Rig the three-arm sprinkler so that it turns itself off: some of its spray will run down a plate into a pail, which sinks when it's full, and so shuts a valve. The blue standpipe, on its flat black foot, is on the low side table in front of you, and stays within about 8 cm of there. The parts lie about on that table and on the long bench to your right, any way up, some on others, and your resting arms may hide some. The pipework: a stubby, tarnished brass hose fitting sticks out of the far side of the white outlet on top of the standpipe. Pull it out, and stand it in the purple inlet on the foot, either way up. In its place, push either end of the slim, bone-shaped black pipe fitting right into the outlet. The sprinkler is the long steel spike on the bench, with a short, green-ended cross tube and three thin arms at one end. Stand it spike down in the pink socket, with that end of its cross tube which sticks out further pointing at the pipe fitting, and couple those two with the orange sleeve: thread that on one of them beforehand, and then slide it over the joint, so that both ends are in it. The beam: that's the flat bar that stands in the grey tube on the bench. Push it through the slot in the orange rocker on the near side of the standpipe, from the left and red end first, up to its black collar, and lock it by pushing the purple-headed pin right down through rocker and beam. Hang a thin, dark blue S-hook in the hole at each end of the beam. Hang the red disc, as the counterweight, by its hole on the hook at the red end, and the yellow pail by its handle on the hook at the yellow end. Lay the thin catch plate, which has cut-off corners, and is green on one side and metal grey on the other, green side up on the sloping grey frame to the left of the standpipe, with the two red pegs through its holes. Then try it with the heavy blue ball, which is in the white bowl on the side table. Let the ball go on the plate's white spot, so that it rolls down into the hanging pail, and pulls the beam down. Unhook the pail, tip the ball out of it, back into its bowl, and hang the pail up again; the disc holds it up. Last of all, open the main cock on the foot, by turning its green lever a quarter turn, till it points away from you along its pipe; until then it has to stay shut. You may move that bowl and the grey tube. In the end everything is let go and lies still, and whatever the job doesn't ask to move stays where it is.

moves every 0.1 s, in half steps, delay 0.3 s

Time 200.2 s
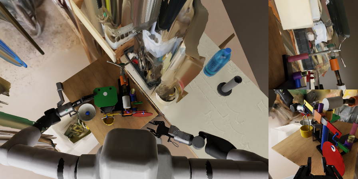C573 R522787292410526535536500593024e628712239 L452785335589494546502401483003e381725256

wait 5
L501504502
L501506502499498503498
L501508502
L499508503
L499512503
L499514503
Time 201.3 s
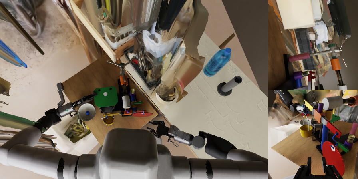C573 R522787292410526535536500593024e628712239 L452786335589495546503401484003e381725256

L499514503
L499510503
L501506502
hold
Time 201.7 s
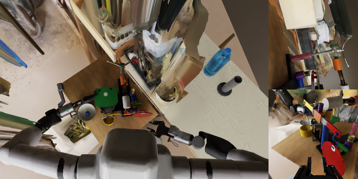C573 R522787292410526535536500593024e628712239 L452789336589495546503401484003e382727256

hold
hold
hold
L498500501500500500514
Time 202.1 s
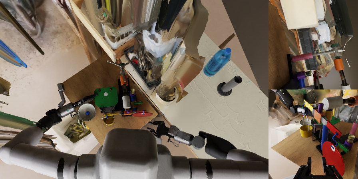C573 R522787292410526535536500593024e628712239 L452790336588495546503401484003e382728257

L500500500500500500514
L500500500500500500511
hold
hold
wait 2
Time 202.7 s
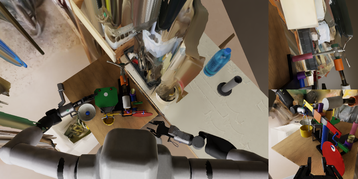C573 R522787292410526535536500593024e628712239 L452790336588495546503401484015e382728257

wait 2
L486500496
L472500493
L452502489500500500517
L440500487500500500517
L458486489501502508511
L482468489500506513500
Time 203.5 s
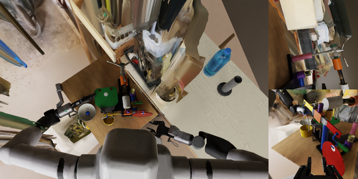C573 R522787292410526535536500593024e628712239 L449789335589494546502401484018e382727256

L493456481509518525500
L493456473517526536500
L486466473521530543500
L488478470522534545500
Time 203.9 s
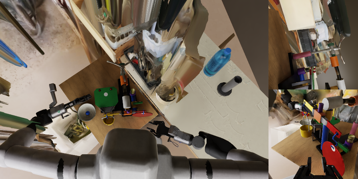C573 R522787292410526535536500593024e628712239 L442786332591500542508402483032e379721254

L486488473522536545500
L487494475521536543500
L486500477523534543500
L488504477523534543500
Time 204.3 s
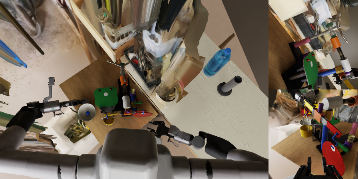C573 R522787292410526535536500593024e628712239 L440782324594526521532412465032e376709250

L488508477523536543500
L490510478523538543500
L492512482525538542500
L492514482525538540500
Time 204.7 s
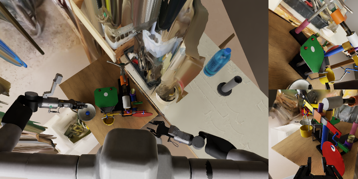C573 R522787292410526535536500593024e628712239 L437785318584554503545432442032e375704248

L492520482524540538500
L493522486524540538500
L494528489523542536500
L497532492523544535500
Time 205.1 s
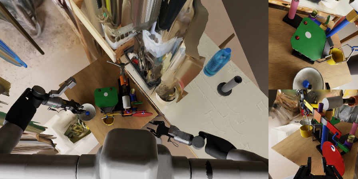C573 R522787292410526535536500593024e628712239 L434789313562578493543459420032e375702247

L503536501519542529500
L505540509517542524500
L508530510511530513500
L509520507504518505500
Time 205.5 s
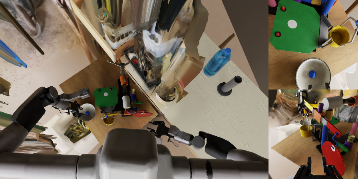C573 R522787292410526535536500593024e628712239 L431796311535593492523483404032e375703248

L502510506501508502500e504518505
L501502504
hold
hold
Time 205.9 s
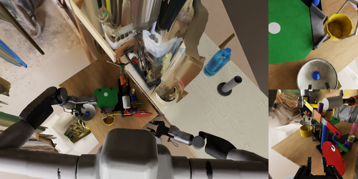C573 R522787292410526535536500593024e628712239 L432802313525597493506491401032e376708252

hold
hold
L503514501
L508526499
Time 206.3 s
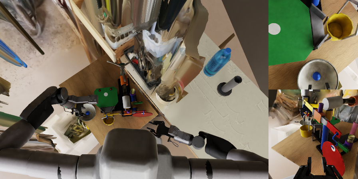C573 R522787292410526535536500593024e628712239 L432802313525597492505491401032e376709253

L513538495
L513546495
L513544494
L511536494
L505520496500500500468
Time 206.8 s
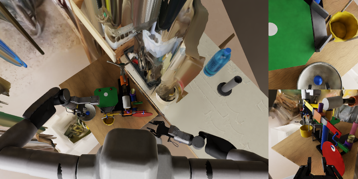C573 R522787292410526535536500593024e628712239 L434808313525597493505491401032e377712254

L501506497500500500468
L500502500500500500476
L500502500500500500476
L500500500500500500476
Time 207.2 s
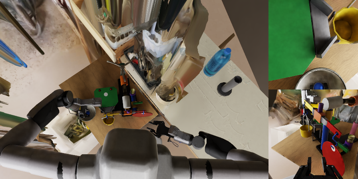C573 R522787292410526535536500593024e628712239 L435813313525597493505491401025e378715256

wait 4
L500488500
L500476500
L501446502
L501424504
L503430508506504500490
L505444507510508499490
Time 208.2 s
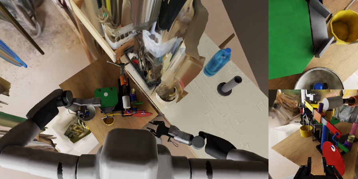C573 R522787292410526535536500593024e628712239 L435810312525596492505490401025e377713255

L516442509516520497490
L526434514521532499490
L544428523524544502490
L557426531527550503490
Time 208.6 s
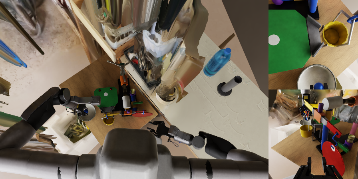C573 R522787292410526535536500593024e628712239 L436797313525597495500494400025e376708252

L566434538525554506490
L567442540522556509490
L568450542522556507490
L566458545522556507490
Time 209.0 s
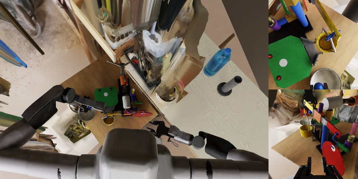C573 R522787292410526535536500593024e628712239 L444784317522597503469510406025e376708255

L556474544518556509490
L547482545516558509490
L535500541513554508490
L528516537510552505490
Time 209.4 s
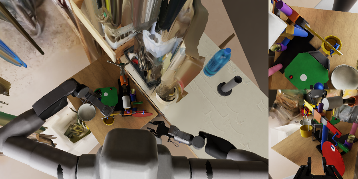C573 R522787292410526535536500593024e628712239 L457776325519598508433519428025e381711268

L511536526503544501490e517488530
L496546520499536498490e509484520
L486536513498524501490
L490524508497514499490
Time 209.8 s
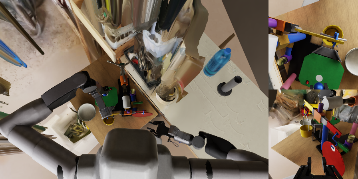C573 R522787292410526535536500593024e628712239 L464778332518598509410520462025e386710279

L498512505499506498490
L498506501e501492502
Le501490502
hold
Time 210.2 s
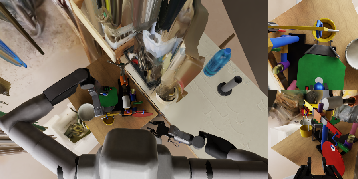C573 R522787292410526535536500593024e628712239 L463784335520598505405521477025e387708282

hold
hold
hold
hold
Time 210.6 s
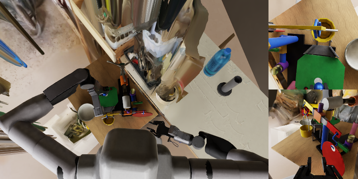C573 R522787292410526535536500593024e628712239 L463785335520598505405521477025e387707282

hold
L502508499
L504514499
L504520499
L502522499
L502514499498500501521e503488508
L499506498498500501521e502486506
L497500503501500502518
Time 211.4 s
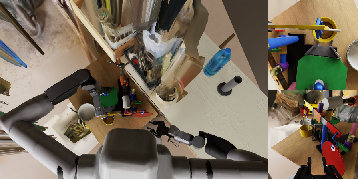C573 R522787292410526535536500593024e628712239 L463787335520598505405521477025e388708282

hold
hold
hold
hold
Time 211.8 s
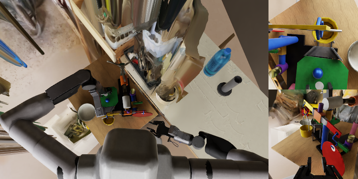C573 R522787292410526535536500593024e628712239 L464788335520598504405521477044e388707283

hold
hold
L500490500
L500482500
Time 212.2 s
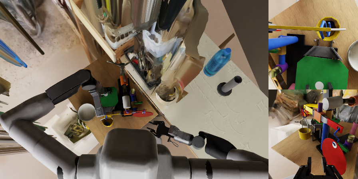C573 R522787292410526535536500593024e628712239 L464788335520598505405521477044e388706283

L500464500
L500450500
L501456502e497466499
L503468501e498466501
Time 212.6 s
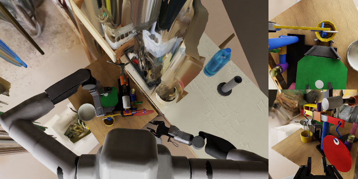C573 R522787292410526535536500593024e628712239 L463786335520598504405520476044e388705283

L498484501
L501494502
hold
hold
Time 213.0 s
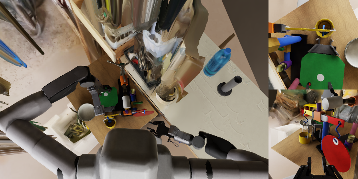C573 R522787292410526535536500593024e628712239 L464779335520598504405520476044e387701283

hold
hold
hold
hold
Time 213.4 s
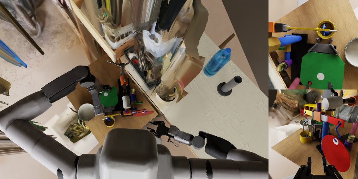C573 R522787292410526535536500593024e628712239 L464778335520598505405520477044e387700283

hold
hold
hold
hold
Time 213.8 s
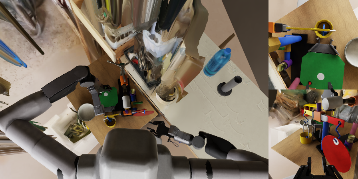C573 R522787292410526535536500593024e628712239 L464778335520598505405520477044e387700283

hold
hold
hold
hold
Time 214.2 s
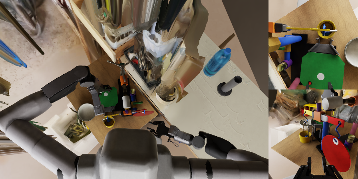C573 R522787292410526535536500593024e628712239 L464778335520598505405520477044e387700283

hold
hold
hold
hold
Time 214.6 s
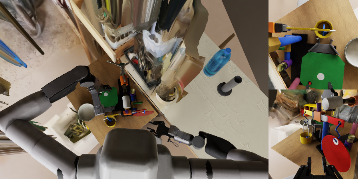C573 R522787292410526535536500593024e628712239 L464778335520598505405520477044e387700283

hold
hold
hold
hold
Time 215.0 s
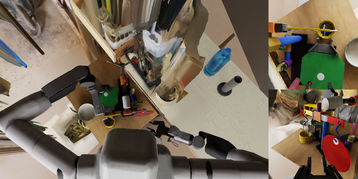C573 R522787292410526535536500593024e628712239 L464778335520598505405520477044e387700283

hold
hold
hold
hold
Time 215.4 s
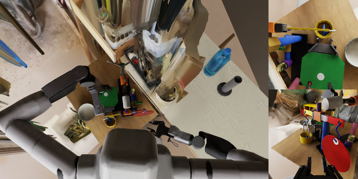C573 R522787292410526535536500593024e628712239 L464778335520598505405520477044e387700283

hold
hold
hold
hold
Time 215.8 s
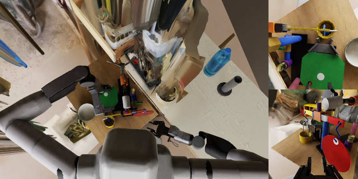C573 R522787292410526535536500593024e628712239 L464778335520598505405520477044e387700283

hold
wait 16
L494500494501496496477
L487500488499490492477
L469502473495476485486
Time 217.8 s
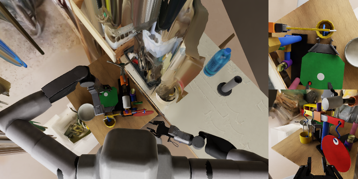C573 R522787292410526535536500593024e628712239 L464778335520598505405520477044e387700282

L456504460490468478500
L444508448484458472500
L439512441481452469500
L439516441479450469500
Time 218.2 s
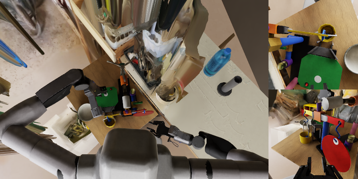C573 R522787292410526535536500593024e628712239 L460778331528596505410528466022e383701274

L444516441476450468500
L452516442472452469500
L457518443472454469500
L465520449472454469500
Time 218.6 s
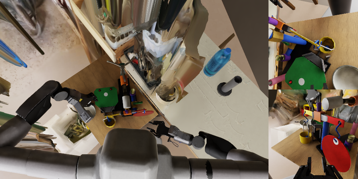C573 R522787292410526535536500593024e628712239 L450780320548588505435539435022e375701252

L470522449468454469500
L484524453465458468500
L492528458464460468500
L513530464462464469500
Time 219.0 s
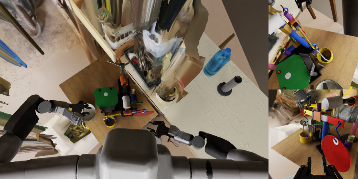C573 R522787292410526535536500593024e628712239 L444782309566575507470535411022e375699236

L529532467461468467500
L547530477464478470500
L556530485466486476500
L546522492478492484500
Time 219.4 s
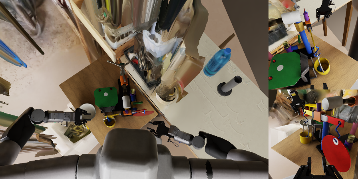C573 R522787292410526535536500593024e628712239 L445786302581558511503514401022e375698234

L527518493487496492500
L512510498492498496500
L502506499
L497504499
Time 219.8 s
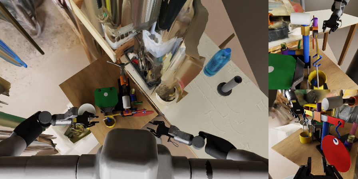C573 R522787292410526535536500593024e628712239 L455790299588547508513493401022e375700243

L496504499
L497502499
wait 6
L507506502
L516512503502498499500
L527518503
L536520500
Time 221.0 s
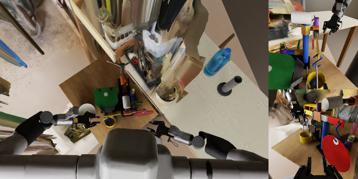C573 R522787292410526535536500593024e628712239 L456791299588546508514490401022e375701245

L534516499
L527514499
L513508500497500499478
L504502499497500499478
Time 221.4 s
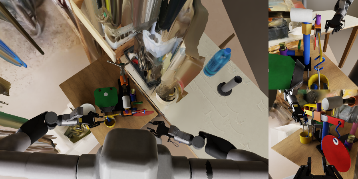C573 R522787292410526535536500593024e628712239 L461794300588546510515492401022e375703249

L498502501500500500488
hold
hold
hold
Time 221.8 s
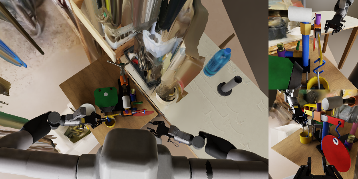C573 R522787292410526535536500593024e628712239 L464795300589545509515490402004e375704251

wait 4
L500496500
L500492500
L500486500501500504497
L501480502
L503476503503500501497
L501478504503502501497
L501478502503502503497
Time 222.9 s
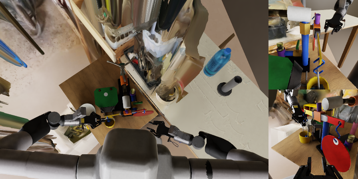C573 R522787292410526535536500593024e628712239 L464794300588547509515491402004e375704250

L501478504
L503476503503502501497
L501478504503502503497
L501482504
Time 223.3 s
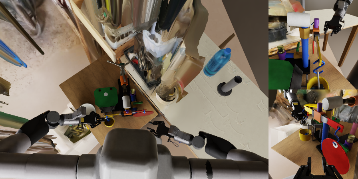C573 R522787292410526535536500593024e628712239 L464791300587548509514492401004e375702246

L501484502
L501486502
L501488502
L503488501
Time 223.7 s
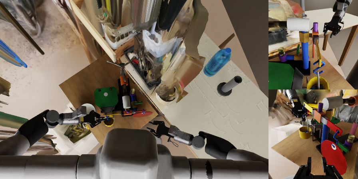C573 R522787292410526535536500593024e628712239 L464787300586550509513494401004e375701243

L503488501
L503492501
L501496502
L501496502
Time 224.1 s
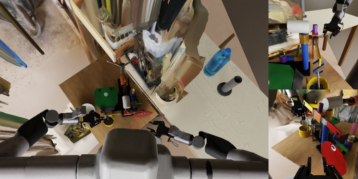C573 R522787292410526535536500593024e628712239 L464786300586550509513494401004e375700242

hold
hold
hold
hold
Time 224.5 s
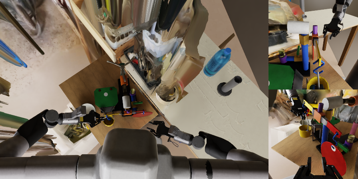C573 R522787292410526535536500593024e628712239 L464785300586550509513494401004e375700242

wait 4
L499494498
L497488497501502497497
L497482492
L499482490
L502484480
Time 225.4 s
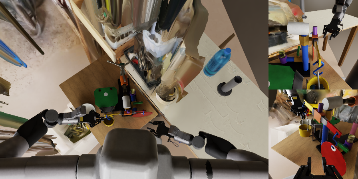C573 R522787292410526535536500593024e628712239 L464784300587549508513494401004e375700241

L503488473
L503492465
L503496459
L487488458501500502497
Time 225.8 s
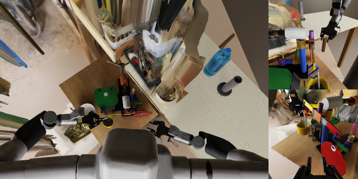C573 R522787292410526535536500593024e628712239 L464781297587548508512495401004e375698236

L473480459503502503497
L451476481513506508497
L437476501521512512497
L416476527531518517497e509484478
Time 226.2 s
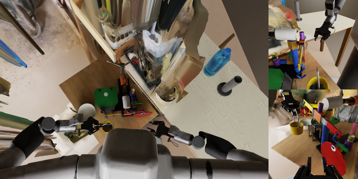C573 R522787292410526535536500593024e628712239 L462779289587549508512495401004e376695229

L401478545541522520497e503488490
L398484554543524521497
L402488559546524522497
L420496564547524520497
